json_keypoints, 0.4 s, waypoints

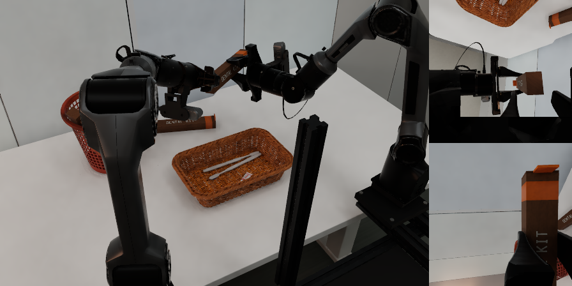R 409 -115 261, 95 25 -18, -17 -6 -98, 35. L 352 -3 289, 36 -78 -52, 85 50 -17, 49. Camera -431 415 829, 67 -38 -63, -49 -87 0
{"right": {"points": [295.3, -145.2, 283.1, 414.1, -113.5, 288.2, 404.7, -116.7, 234.4]}, "left": {"points": [309.2, 89.9, 351.6, 381.3, 14.2, 283.3, 322.6, -20.8, 295.3]}}

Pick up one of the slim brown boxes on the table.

{"right": {"points": [295.3, -145.1, 283.2, 413.8, -113.6, 286.4, 405.0, -116.6, 236.3]}, "left": {"points": [327.3, 55.1, 328.9, 399.6, -20.8, 260.6, 339.6, -56.0, 272.7]}}
